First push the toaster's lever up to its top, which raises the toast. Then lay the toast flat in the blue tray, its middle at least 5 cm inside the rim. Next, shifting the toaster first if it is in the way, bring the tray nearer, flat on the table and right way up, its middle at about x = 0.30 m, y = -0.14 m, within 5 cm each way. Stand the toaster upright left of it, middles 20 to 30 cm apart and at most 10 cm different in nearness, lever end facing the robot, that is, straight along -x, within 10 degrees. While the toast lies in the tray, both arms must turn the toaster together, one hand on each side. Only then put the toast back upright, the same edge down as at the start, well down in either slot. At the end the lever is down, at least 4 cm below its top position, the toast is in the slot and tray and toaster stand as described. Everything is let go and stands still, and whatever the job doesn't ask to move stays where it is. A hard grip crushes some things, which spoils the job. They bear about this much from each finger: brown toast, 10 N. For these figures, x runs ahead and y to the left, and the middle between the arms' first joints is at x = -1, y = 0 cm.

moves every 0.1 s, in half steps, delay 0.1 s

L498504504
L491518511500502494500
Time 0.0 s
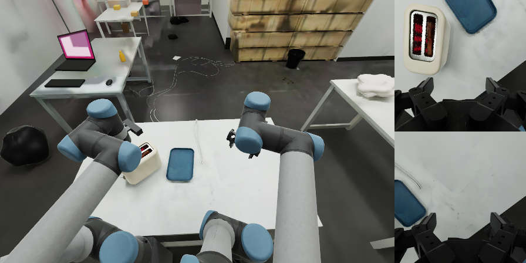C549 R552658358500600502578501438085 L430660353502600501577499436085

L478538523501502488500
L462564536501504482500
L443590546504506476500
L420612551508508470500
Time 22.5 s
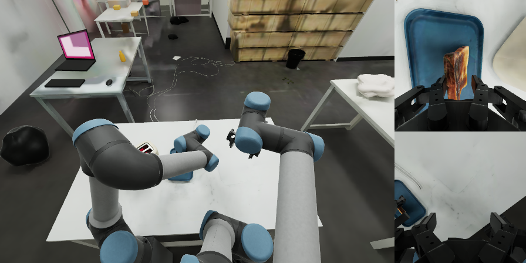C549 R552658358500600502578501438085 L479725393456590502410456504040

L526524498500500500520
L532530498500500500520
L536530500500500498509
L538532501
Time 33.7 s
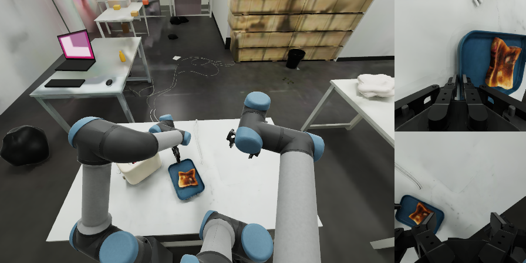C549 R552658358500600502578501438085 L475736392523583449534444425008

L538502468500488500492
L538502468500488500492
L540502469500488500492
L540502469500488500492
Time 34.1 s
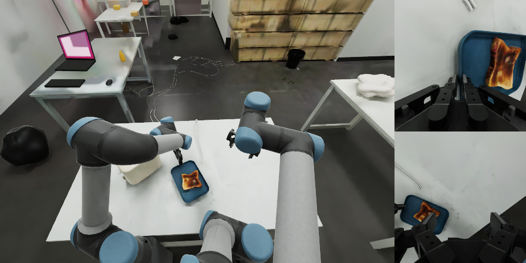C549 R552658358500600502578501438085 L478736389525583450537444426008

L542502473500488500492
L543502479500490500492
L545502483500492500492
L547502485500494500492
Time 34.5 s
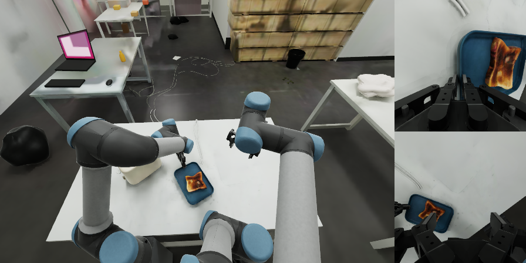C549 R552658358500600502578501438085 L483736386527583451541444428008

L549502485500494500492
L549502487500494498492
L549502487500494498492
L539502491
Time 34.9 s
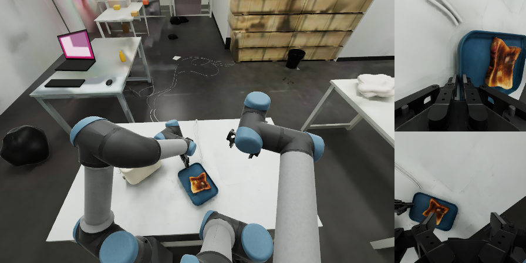C549 R552658358500600502578501438085 L489736384528583452542444429008

L539502493
L540502495
L544502497
L546504499498496500492
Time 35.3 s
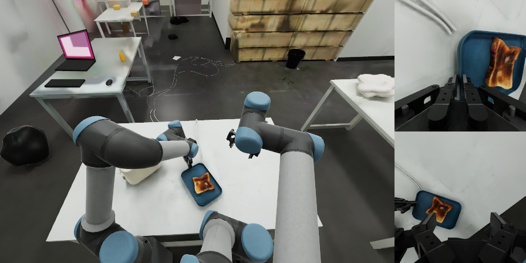C549 R552658358500600502578501438085 L494736383529583452543444429008

L550504499
L550504501
L552504501
L540504501
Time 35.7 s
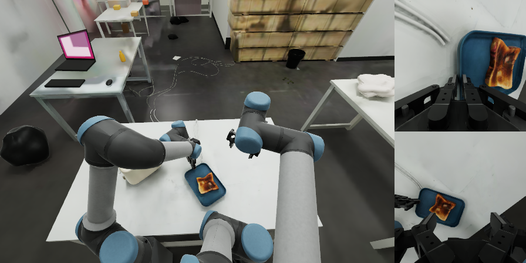C549 R552658358500600502578501438085 L499736382529583452544444430008

L530508502
L518512501
L510512503500498500514
L506512502500500500508
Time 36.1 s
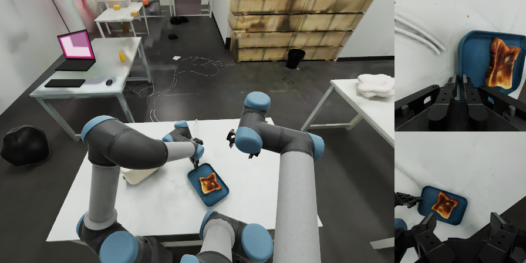C549 R552658358500600502578501438085 L503736382530583452544444430008

L504510502500500500508
L504508502500500500508
L502508502
L502506502
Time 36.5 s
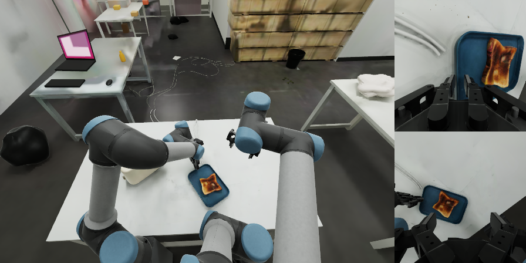C549 R552658358500600502578501438085 L503736382530583452544444430017

L502506502
L502504502
hold
hold
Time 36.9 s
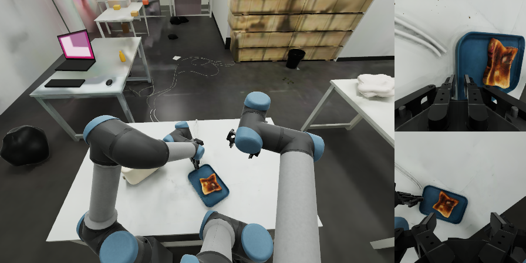C549 R552658358500600502578501438085 L503737383530583452544444430016

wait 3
L493482508
L487464517
L487446521500500500492
L487432521500500500492
L487432517500498500492
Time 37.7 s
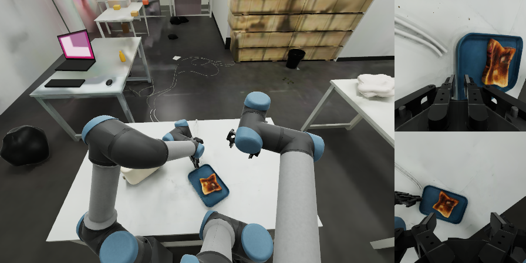C549 R552658358500600502578501438085 L503733384529583452544444430016

L487438513
L485446509500496500500
L484452507500494502500
L459426509496480506500
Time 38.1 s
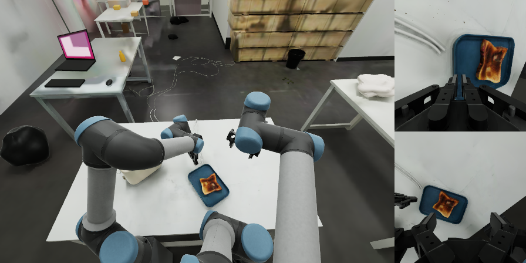C549 R552658358500600502578501438085 L501727386530583452545444431008

L437398514493466510500
L417372517489454513500
L403354518489446515500
L421382515491456511500
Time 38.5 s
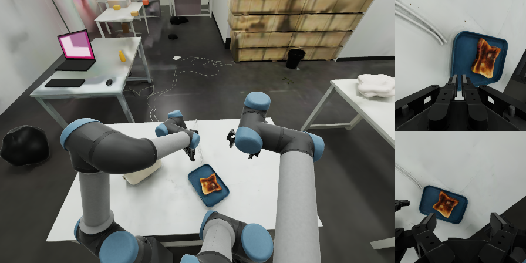C549 R552658358500600502578501438085 L495717387532582453555444438008

L419378515489454511500
L415374514489452511500
L407362516487448513500
L399350517487442515500
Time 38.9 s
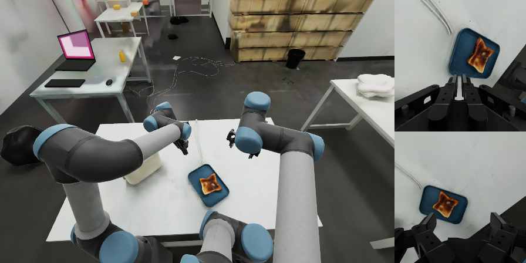C549 R552658358500600502578501438085 L485702389537582457568444453008

L419380513489456511500
L443414508493468508500
L466448504496482506500
L482472501498490502500
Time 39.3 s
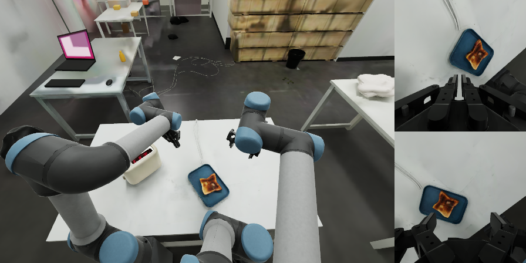C549 R552658358500600502578501438085 L476688391541582460579446470008

L490484499
L494492500
L496494500
hold
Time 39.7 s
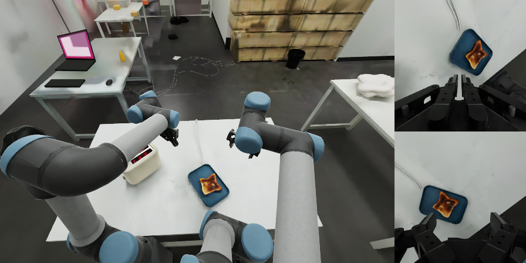C549 R552658358500600502578501438085 L474686391541582461580447473008

hold
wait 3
L492504505500496502500
L463506520497482508500
L417512539493462514500
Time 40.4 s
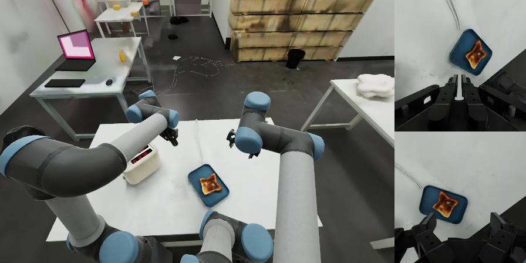C549 R552658358500600502578501438085 L474685391542582461580447473008

L364518557489438521500
L313524570482416527500
L267528573478396533500
L308524555480416527500
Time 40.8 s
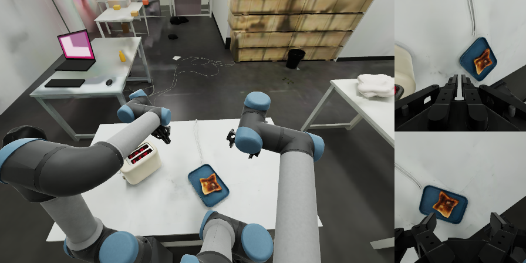C549 R552658358500600502578501438085 L460687397543584467588453494008

L286526548478408527500
L273528537476402526500
L254528528474396526500
L252528516474396524500
